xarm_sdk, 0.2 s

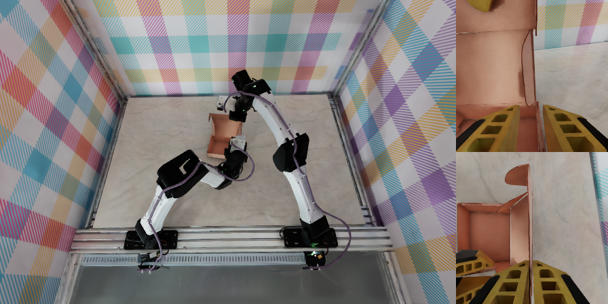R 478 -17 169, 24 38 -89, 97 -15 20, 1. L 406 -43 75, 96 -17 -22, -18 -98 -4, 24. Camera -162 0 963, 50 0 -86, -1 -100 -1
right.set_servo_cartesian([477.5, -16.5, 169.3, 167.4, -23.6, 86.4])
right.set_gripper_position(8)
left.set_servo_cartesian([406.0, -43.0, 74.7, -169.9, -77.3, -20.6])
left.set_gripper_position(219)

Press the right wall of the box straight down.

right.set_servo_cartesian([477.5, -16.6, 169.2, 167.4, -23.6, 86.4])
right.set_gripper_position(0)
left.set_servo_cartesian([408.3, -44.3, 82.2, -173.4, -78.8, -16.4])
left.set_gripper_position(224)
